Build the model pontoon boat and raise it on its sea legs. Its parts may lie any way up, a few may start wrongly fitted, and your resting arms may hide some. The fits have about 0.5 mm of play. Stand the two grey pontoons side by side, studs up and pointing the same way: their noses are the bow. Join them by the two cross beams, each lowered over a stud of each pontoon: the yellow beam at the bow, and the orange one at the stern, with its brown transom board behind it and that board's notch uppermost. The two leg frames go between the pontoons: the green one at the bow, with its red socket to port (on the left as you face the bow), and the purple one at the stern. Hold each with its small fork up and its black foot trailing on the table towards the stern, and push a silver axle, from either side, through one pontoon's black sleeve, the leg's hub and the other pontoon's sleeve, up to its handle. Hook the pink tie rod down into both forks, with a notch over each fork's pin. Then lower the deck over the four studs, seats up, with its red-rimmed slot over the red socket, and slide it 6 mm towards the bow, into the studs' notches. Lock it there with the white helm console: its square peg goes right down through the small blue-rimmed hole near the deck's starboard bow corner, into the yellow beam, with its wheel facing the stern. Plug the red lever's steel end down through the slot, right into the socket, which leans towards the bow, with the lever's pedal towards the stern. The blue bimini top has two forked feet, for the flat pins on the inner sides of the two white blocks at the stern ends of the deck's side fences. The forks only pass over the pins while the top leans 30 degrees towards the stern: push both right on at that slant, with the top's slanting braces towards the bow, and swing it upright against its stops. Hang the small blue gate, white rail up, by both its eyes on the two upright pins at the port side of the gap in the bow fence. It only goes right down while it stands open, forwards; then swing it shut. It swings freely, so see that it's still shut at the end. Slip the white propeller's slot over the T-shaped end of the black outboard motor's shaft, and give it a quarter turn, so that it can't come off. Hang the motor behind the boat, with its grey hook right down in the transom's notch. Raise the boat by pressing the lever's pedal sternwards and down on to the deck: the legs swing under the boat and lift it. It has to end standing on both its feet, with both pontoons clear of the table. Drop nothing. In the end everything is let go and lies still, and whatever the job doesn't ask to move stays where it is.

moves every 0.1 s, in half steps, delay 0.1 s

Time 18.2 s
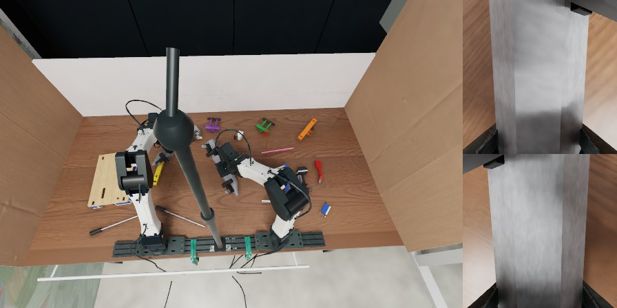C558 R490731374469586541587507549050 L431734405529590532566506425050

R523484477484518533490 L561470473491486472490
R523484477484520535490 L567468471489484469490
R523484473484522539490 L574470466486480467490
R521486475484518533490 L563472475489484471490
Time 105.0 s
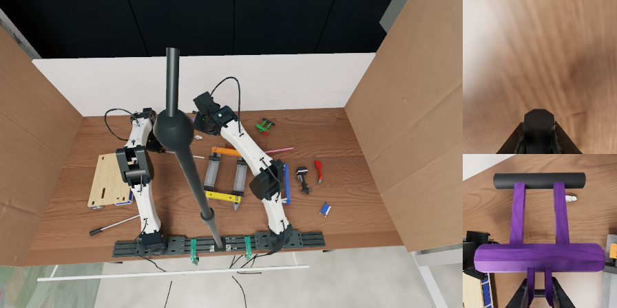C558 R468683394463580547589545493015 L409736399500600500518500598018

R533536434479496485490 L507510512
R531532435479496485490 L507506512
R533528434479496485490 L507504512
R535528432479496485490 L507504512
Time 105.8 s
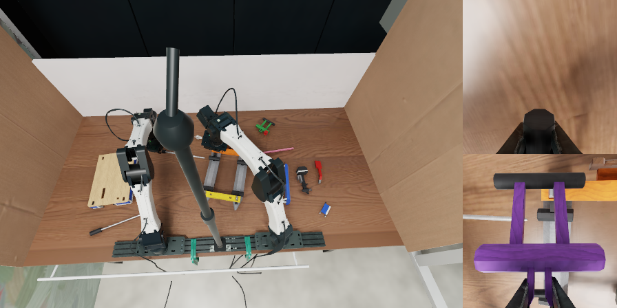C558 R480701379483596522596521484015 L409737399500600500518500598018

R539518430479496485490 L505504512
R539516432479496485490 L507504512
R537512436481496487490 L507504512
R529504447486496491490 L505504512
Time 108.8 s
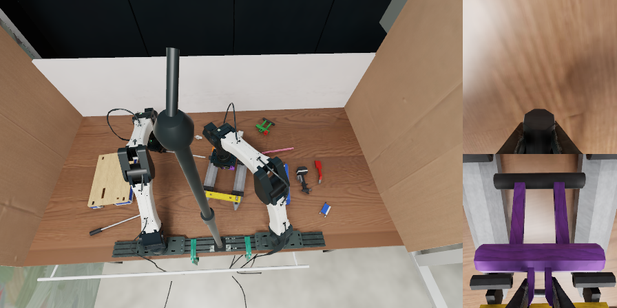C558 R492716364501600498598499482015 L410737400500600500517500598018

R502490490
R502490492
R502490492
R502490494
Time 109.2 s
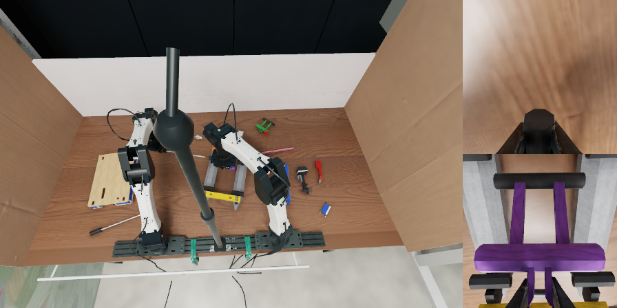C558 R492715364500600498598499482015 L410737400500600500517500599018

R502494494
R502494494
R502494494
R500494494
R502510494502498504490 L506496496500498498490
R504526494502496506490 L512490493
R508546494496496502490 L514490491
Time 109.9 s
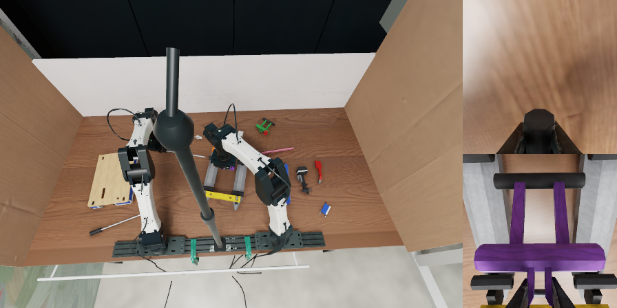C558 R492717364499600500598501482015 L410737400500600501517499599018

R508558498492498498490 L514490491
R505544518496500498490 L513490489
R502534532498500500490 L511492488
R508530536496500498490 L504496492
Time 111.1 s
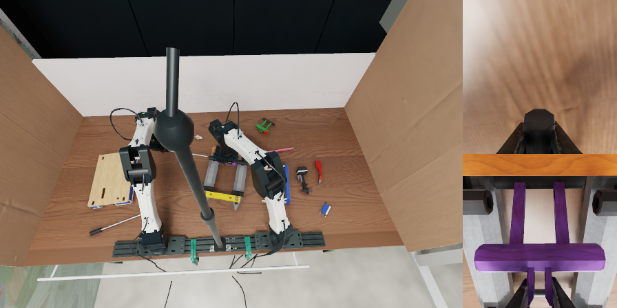C558 R494723374498600500599502484015 L412737401500600501517499599018

R503506522 L496500492
R503506522 L496500492
R503508514 L496500492
R502510508 L496500492
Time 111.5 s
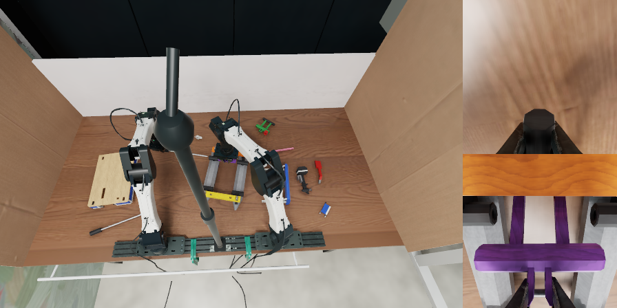C558 R494722377498600500599502484015 L412737401501600501517499599018

R502512506 L498498494
R502512504 L500496496
R502512504 L500494498
R502512504 L500494498
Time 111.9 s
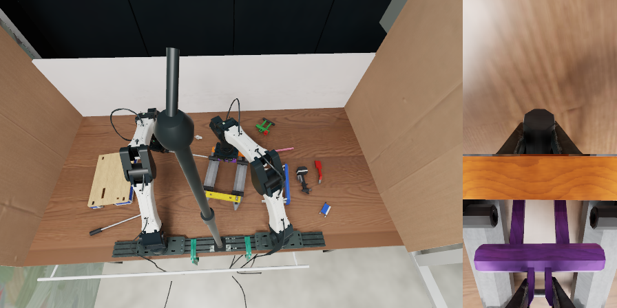C558 R494722378498600500599502484015 L413738400501600500517500599018

R502512504 L500494498
R502512504 L500494498
R502510502 L498494498
R502506502 L498492500
R502504502 L500492500
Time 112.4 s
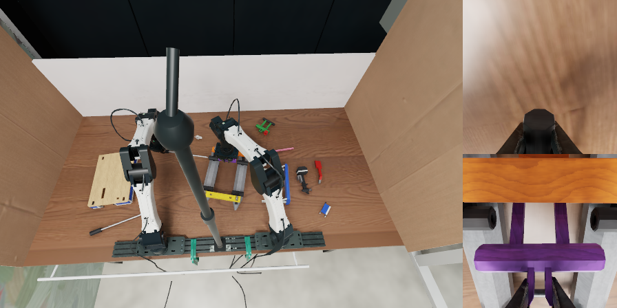C558 R494723378498600499599502484015 L413738400501600500517500599018

R502504502 L500490502
R502504502 L500490502
R500504504 L500490502
R500504504 L500490502
R500506502 L500490502
R500506500 L498490502
R502506500 L498492502
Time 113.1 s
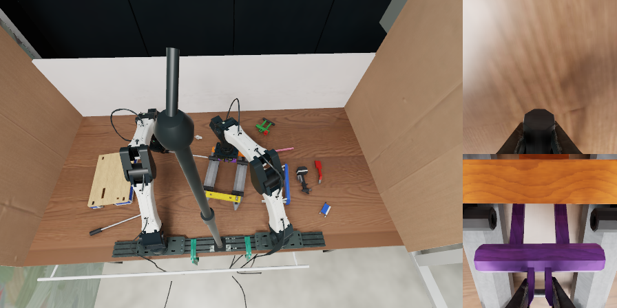C558 R494723378498600499599502484015 L413738400501600499517500599018

R502506500 L500492502
R502506500 L500492502
R502506500 L500492502
R500506500 L500492502
R500506500 L500492502
R500506500 L498492502
R500504500 L498492502
R500504500 L500492502
R510522504500504494490 L506490496502500502490
R518540509502508490490 L510490492500500504490
R520540505500508490490 L506490492
R522542501499504488490 L510484494
R518540505498502490490 L516482497
R516538507498500492490 L514486501
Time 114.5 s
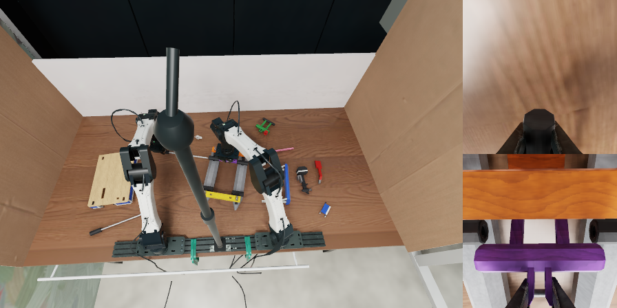C558 R495727379500600500599500483015 L413739399501600499517501599018

R516540505498500492490 L508492504502500500490
R516540505500500492490 L504494504
R516538505500500492490 L502492504
R516534503500500492490 L502492504
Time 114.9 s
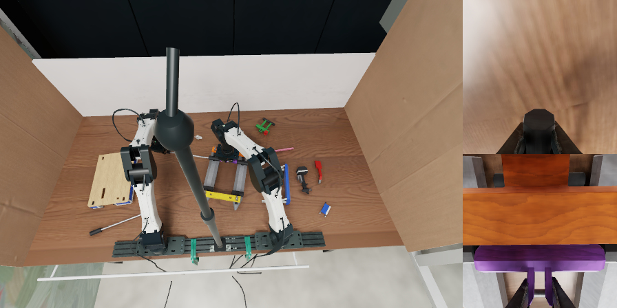C558 R495731381500600501598500483015 L414739399501600499517501599018

R512522501500500494490 L502494504
R506512498500500496490 L500494504
R502504498498500498490 L500494504
R500500498498500500490 L502494502
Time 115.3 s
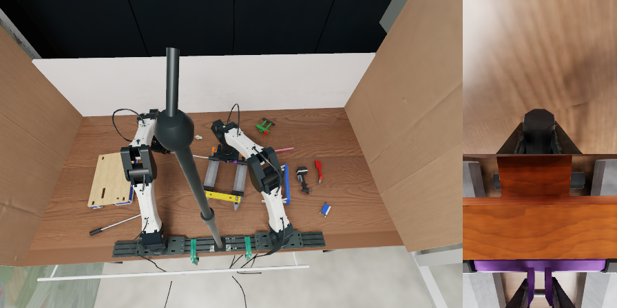C558 R495732381500600501599500483015 L414739399501600499517501599018

L502494502
L500492502
L500494502
L500494502
L500494502
L500494502
L500494502
L500494502
L500492502
L500494502
L500494504
L502494504
L502494504
L502494504
L502494504
L502494504
L502494504
L502494504
L502494504
L502494504
L502494504
L502494504
L502494504
L502494504
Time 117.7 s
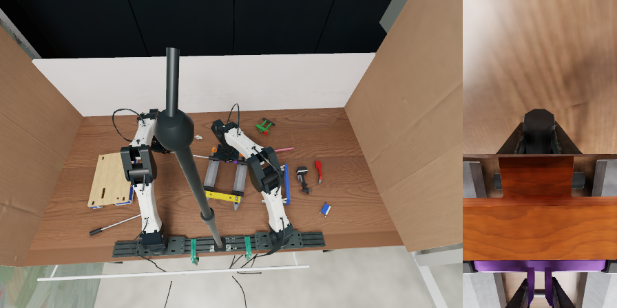C558 R495732382500600501599501483015 L414738399501600499517501599018

L500496502
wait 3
L506498498
L512498497
L516496495
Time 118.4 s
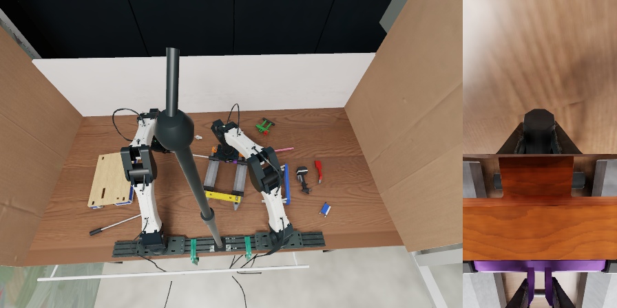C558 R495732382500600501599501483015 L415738400501600500517500599018

L518496491
L519496489
L519500487
L523502487
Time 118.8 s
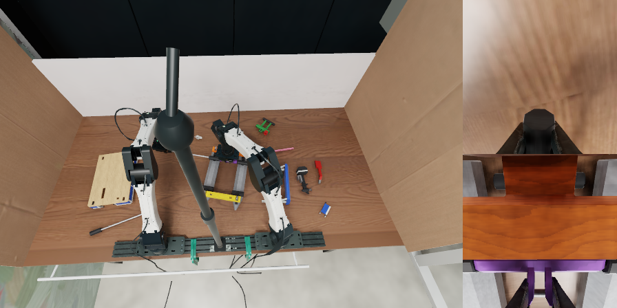C558 R495732382500600501599501483015 L417737400500600500517500598018

L523502487
L523502487
L521504487
L521504487
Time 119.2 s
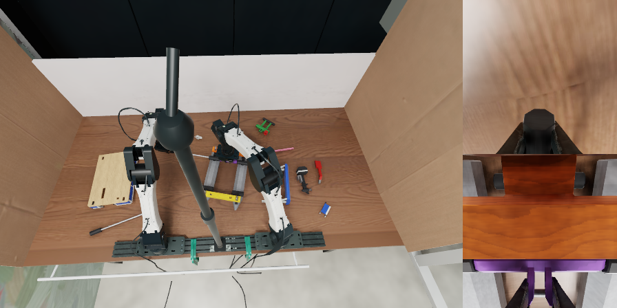C558 R495732382500600501598501483015 L420737399499600500517500598018

L517504489
L517504489
L519504487
L521504487
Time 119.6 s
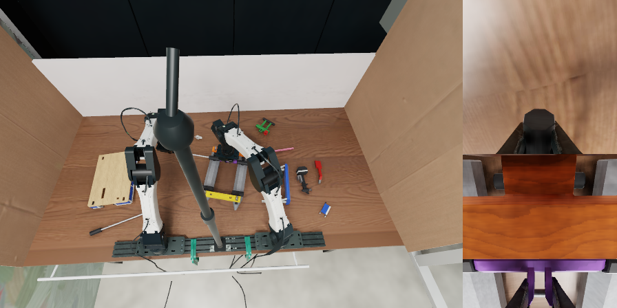C558 R495732382500600501598501483015 L422737399499600500517500599018

L521504487
L521504487
L517504489
L517504489
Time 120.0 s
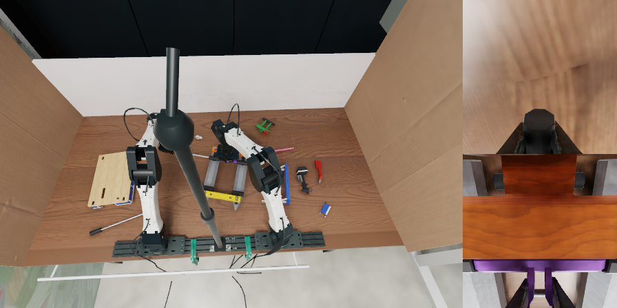C558 R495732382500600501598501483015 L425737398499600500517500599018

L519504487
L521504487
L521504487
L521504487
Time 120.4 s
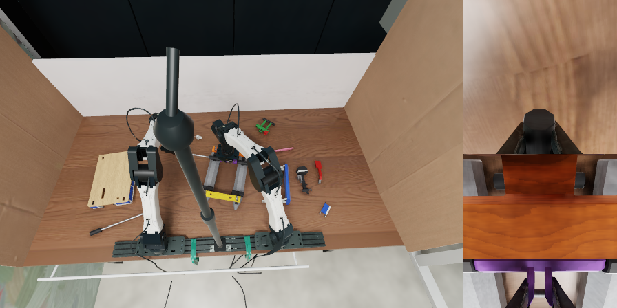C558 R495732382500600501598501483015 L427737398499600500517500599018

L517504487
L517504487
L517504487
L519504487
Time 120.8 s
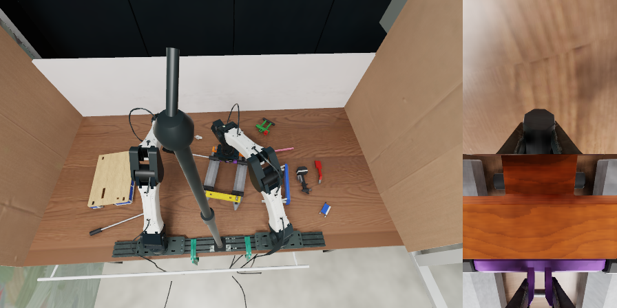C558 R495732382500600501598501483015 L430737397499600500517500599018

L521504487
L523504487
L517504489
L517504489
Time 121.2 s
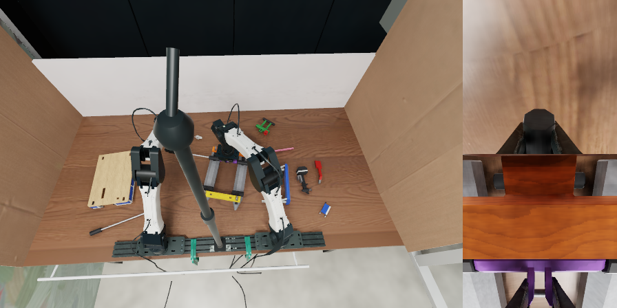C558 R495732382500600501598501483015 L433737397499600500517500599018

L517504487
L521504487
L523504487
L521504487
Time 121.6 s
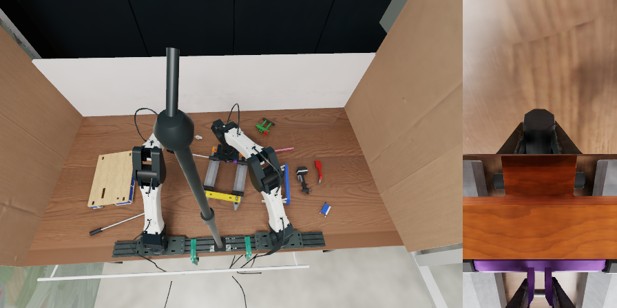C558 R495732382500600501598501483015 L435737396499600500517500599018

L515504487
L506504490
L500506492
L500506492
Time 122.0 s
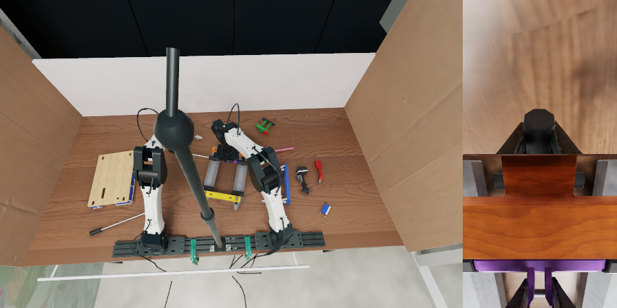C558 R495732382500600501598501483015 L437737396499600500517500599018

L500506492
L500506492
L500506492
L500506492
L500506492
L498504494
L498502496
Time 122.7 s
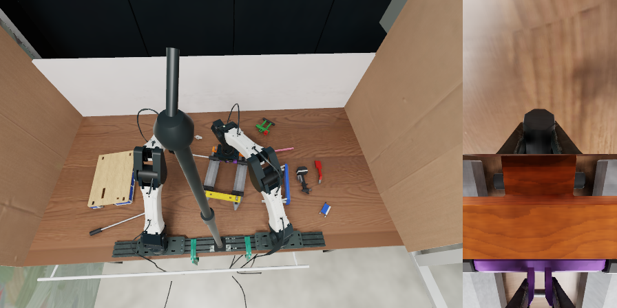C558 R495732382500600501598501483015 L437737396500600500517500599018

L498502496
L498502496
L498502496
L498502496
L498502496
L498502496
L498502496
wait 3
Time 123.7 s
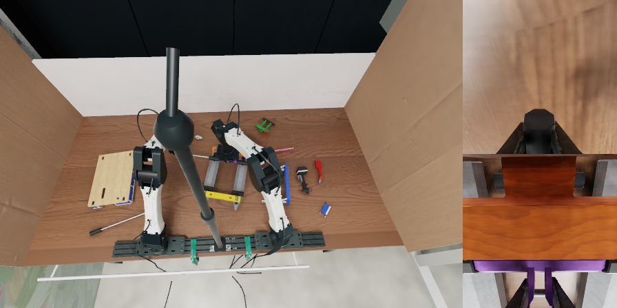C558 R495732382500600501598501483015 L437738395500600500516500599018

hold
R500492502502500500490 L500500500
R500482502504500502490
R502496500500500500518 L500500502500500500517
R502510498498498498518 L500500504502500500517
R502478502500498500514 L480506507500502500514
R502448504504500502500 L456510508496502502500
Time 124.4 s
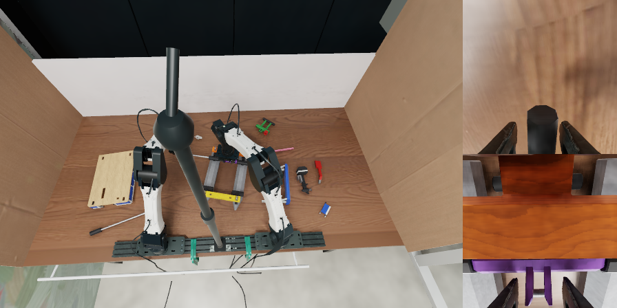C558 R496732381501600499599499483032 L437738395501600500516500599033

R500426510508500504500 L445514509
R501428514508500502500 L443504513502510500500
R505434514504500498500 L453496514506520496500
R528454533504502500480 L473496511506532496500
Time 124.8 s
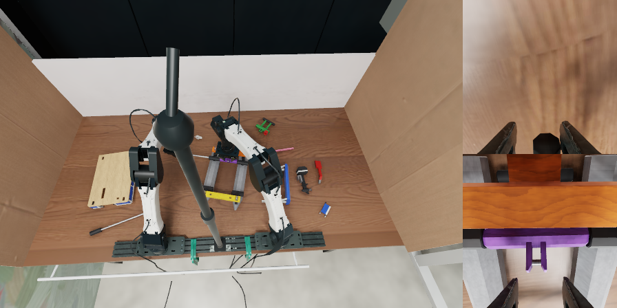C558 R496724381501600499599499483032 L430738395502600499518500598033

R549480556504504502480 L488498509506540496500
R556502553500504500491 L498500506506538498500
R550518546 L502502506506540498472
R538526540 L502504506506544500472
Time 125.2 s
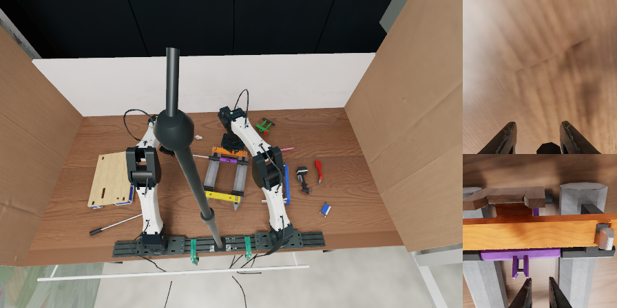C558 R503720388500600500598500480013 L428738396504600501534497594025

R523530527 L500504506506548500489
R513532521 L498502506506552500500
R508538504498498498500 L496502506506554498505
R508546490492498496500 L494500506508550498505
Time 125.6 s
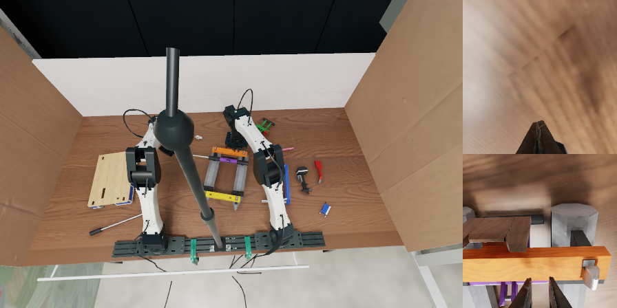C558 R506724393500600501598501481013 L429738396506600502558495581001

R511544486490500496500 L494500506506540498500
R511540488490500496500 L496498504506534498500
R511538488490500496500 L496498506506528500500
R511544486488500495500 L496498506504524500500
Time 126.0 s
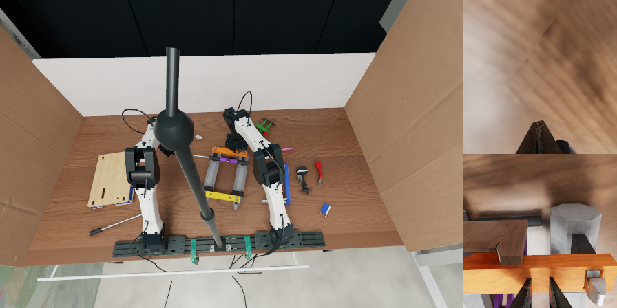C558 R506726392500600499598499481013 L429739396508600503571492570001

R511550485488500493500 L496500506504522500500
R513554483486500493500 L494500506504520498500
R513556481484500493500 L494500506504514500500
R513556481484500493500 L494500506506524498500
